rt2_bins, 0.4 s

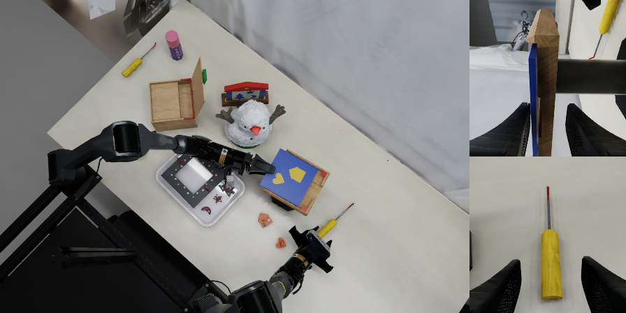R 383 -414 63, 81 -9 -58, -11 -99 -1, 50. L 416 -163 141, 39 -92 0, 2 1 -100, 30. Camera 170 -243 1273, 18 16 -97, 67 -74 0

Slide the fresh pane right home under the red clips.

0 128 128 128 128 128 128 128 129 122 128 128 128 128 179
